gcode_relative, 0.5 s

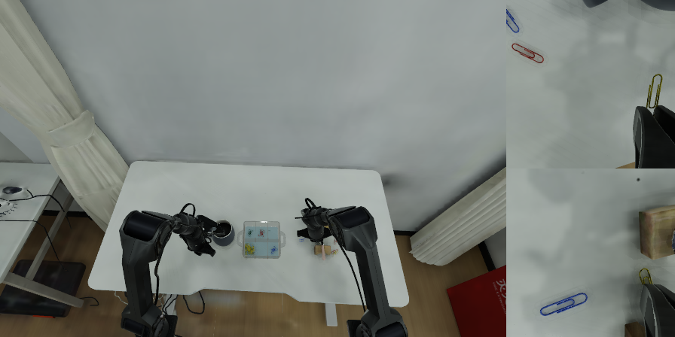R 349 -221 18, 2 -23 -97, -3 -97 23, 0. L 263 231 82, -5 1 -100, -47 -88 1, 7. Camera -84 10 1135, 57 3 -82, 4 -100 -1

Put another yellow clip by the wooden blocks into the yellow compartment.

T1 G91 G1 X0.0 Y-0.5 Z-6.5 A0.0 B-0.3 C0.0 S0.0
T2 G91 G1 X21.6 Y-126.8 Z0.9 A0.8 B-0.8 C21.2 S0.0
